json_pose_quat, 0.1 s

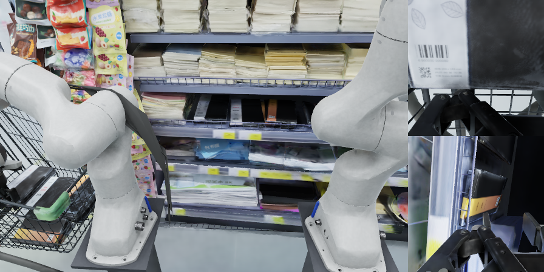R 417 -383 110, 86 15 -48, 47 8 88, 44. L 186 902 -196, -12 -9 -99, -18 -98 11, 70. Camera -525 -3 700, 80 9 -59, 8 -100 -5
{"right": {"position": [0.417, -0.383, 0.110], "rotation": [0.327, 0.554, 0.657, 0.393], "gripper": 0.044}, "left": {"position": [0.186, 0.902, -0.196], "rotation": [0.052, 0.993, -0.095, -0.056], "gripper": 0.070}}

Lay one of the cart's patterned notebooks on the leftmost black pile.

{"left": {"position": [0.198, 0.904, -0.199], "rotation": [0.050, 0.992, -0.103, -0.052], "gripper": 0.069}}
